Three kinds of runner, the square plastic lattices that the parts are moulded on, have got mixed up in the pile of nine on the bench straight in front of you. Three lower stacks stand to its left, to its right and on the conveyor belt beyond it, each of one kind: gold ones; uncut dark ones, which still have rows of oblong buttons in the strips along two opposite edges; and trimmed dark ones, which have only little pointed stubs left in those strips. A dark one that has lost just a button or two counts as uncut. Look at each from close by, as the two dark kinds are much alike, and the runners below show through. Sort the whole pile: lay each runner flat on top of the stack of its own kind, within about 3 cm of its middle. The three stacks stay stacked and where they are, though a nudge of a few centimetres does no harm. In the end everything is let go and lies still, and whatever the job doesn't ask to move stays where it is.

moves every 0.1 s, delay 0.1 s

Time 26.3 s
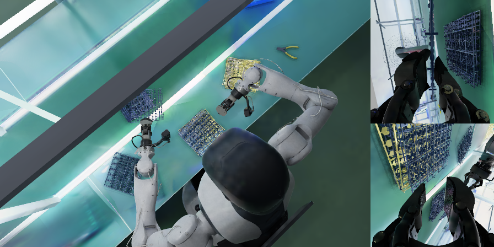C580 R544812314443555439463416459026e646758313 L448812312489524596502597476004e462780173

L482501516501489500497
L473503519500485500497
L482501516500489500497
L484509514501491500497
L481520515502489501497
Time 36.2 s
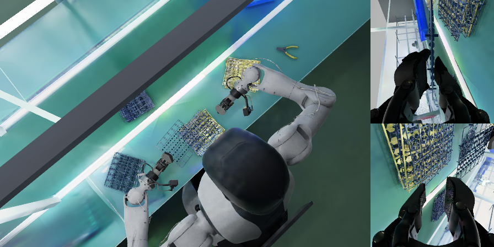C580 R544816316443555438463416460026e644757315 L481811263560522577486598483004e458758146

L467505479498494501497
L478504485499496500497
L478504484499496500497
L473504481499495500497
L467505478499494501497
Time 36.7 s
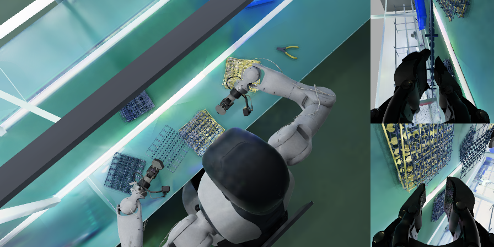C580 R544816316443555438463416460026e644757315 L467812254553523582487597481004e457751142

L478504484499497501497
L479504484498497500497
L473503482499495500497
L468505479499494501497
L478504484499496500497
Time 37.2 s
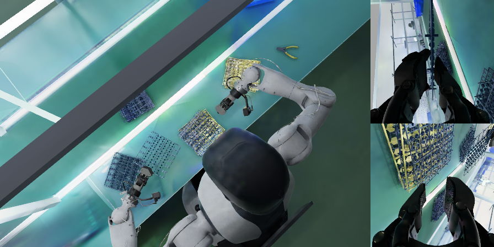C580 R544816316443555438463416460026e644757315 L453813246545523586489597480004e455745141

L478504484499496500497
L473503482499495500497
L468504479499495501497
L478503485499497501497
L477503485499496500497
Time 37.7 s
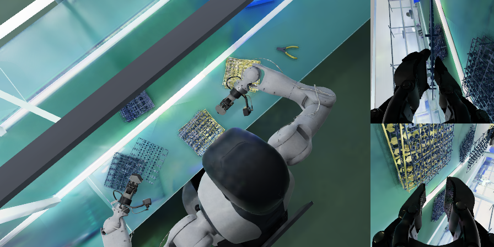C580 R544816316443555438463416460026e644757315 L440814238538523590490597479004e455743140

L473502481499495500497
L468504478499494501497
L478503485499496501497e504506498
L478504486500496500497e506510498
L473504482500495500497
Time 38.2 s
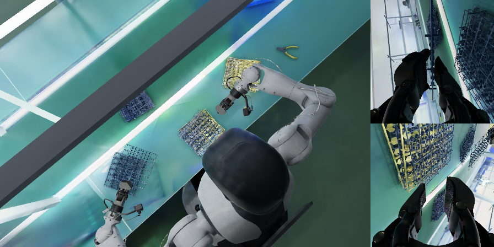C580 R544816316443555438463416460026e644757315 L427815230530524592492597477004e456745140

L467505480499494500497
L479503488500496500497
L483512491500496501497
L482523489500497500497
L486520491e506528511
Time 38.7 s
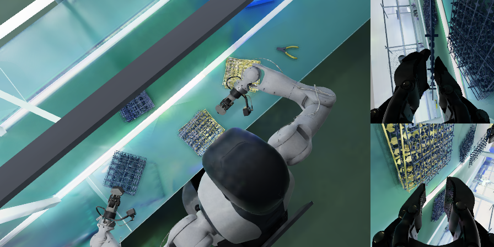C580 R544816316443555438463416460026e644757315 L417822223524525594494597476004e458753143

L492519498
L495522499501499501497
L498518500500499500523
L499509501500499500523
L499510498496500501518
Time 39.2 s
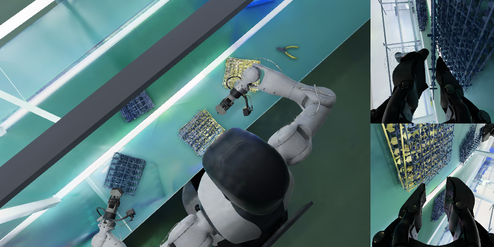C580 R544816316443555438463416460026e644757315 L415830222522525594494597476025e459761147

L500517496492500502500
L497512487491501502500
L496506479491501502500
L494500472490500502500
L495494471490500502500
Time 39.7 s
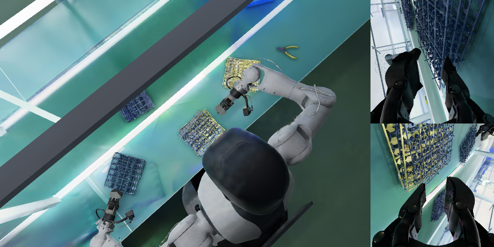C580 R544816316443555438463416460026e644757315 L412833214521539590490592462027e457752144

L497475480493501501500
L500461490495501501500
L502457495495501501500
L505461495495502500500
L507481495495502499500
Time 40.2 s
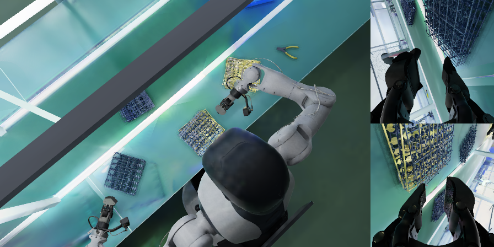C580 R544816316443555438463416460026e644757315 L410813212519545588488590457027e451731142

L507501493495502498500
L505505495
L501501498
hold
hold
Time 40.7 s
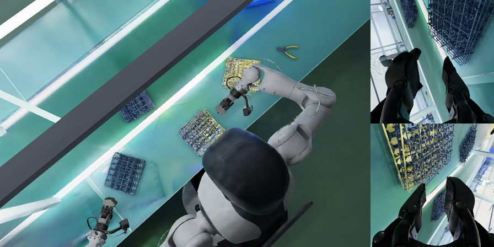C580 R544816316443555438463416460026e644757315 L412813210520547586489588455027e448722146

hold
hold
L505504501499500499500e501501499
L517511504498501495500e503506495
L534520510498501491500e507514491
L551527519497502488500e509521488
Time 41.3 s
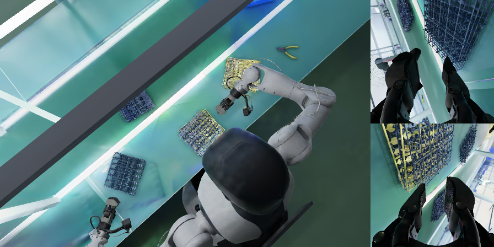C580 R544816316443555438463416460026e644757315 L419819211525548584494587451027e449725145

L566530530497505486500e511528488
L579528542497509486500e513536489
L586523551498512489500e513541493
L590514561500515493500e511544500
L588503567502517498500e509546507
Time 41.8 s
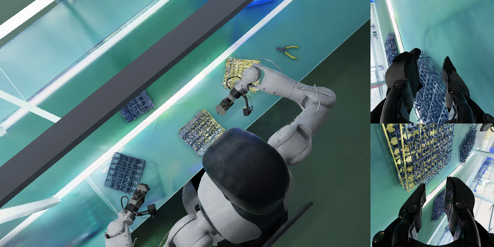C580 R544816316443555438463416460026e644757315 L460834230549549572503582443027e454741142

L582492570504518504500e508545513
L573483570506517509500e505543519
L562475566509515512500e503539524
L550470559510512513500e502532525
L537470549510509512500e500526524
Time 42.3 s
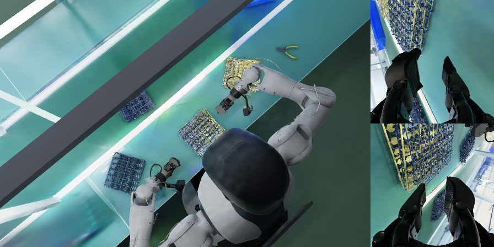C580 R544816316443555438463416460026e644757315 L494829261559554561474583452027e457760149

L526472537509507510500e500518520
L514482522505504507500e499510513
L506491510503501503500e500504506
L501497504
hold
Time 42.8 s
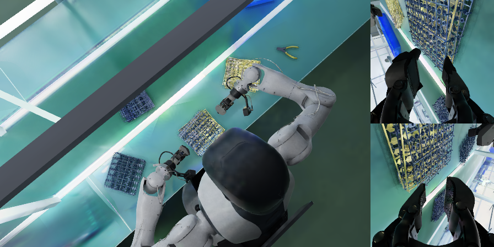C580 R544816316443555438463416460026e643760314 L502821271557554561462584461027e458767155

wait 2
R496511498499499501500 L500506501504499496500
R492523497498498501500 L500512501507499493500
R488530495498498502500 L498521498508498491500
R485532495498498503500 L498522498510498490500
R490520496 L499517497504498493500
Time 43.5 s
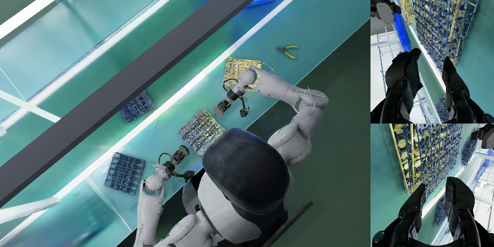C580 R541827315444552436466415460026e639766314 L501826272562537569473593474027e461770155

R488512493e490505504 L499516497504498493500
R486511491500499501500e490503505 L500516499510499491500e507512508
R487508486 L503521503506499493500e507514512
R486503485 L508516510503499496500
R486499484 L506504509503500498500
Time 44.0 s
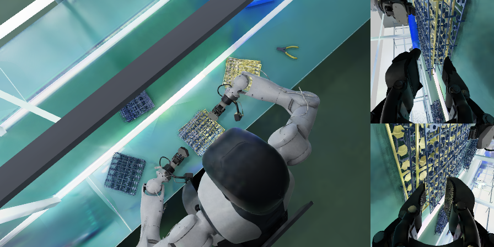C580 R534832309444551435467414461026e634771314 L503833273564522574485597483027e465776157

R486499483 L502503503
R487499484
R487499485e496500503
R494498493e498496505 L500500500500500500492
R501495501 L500501500500500500492
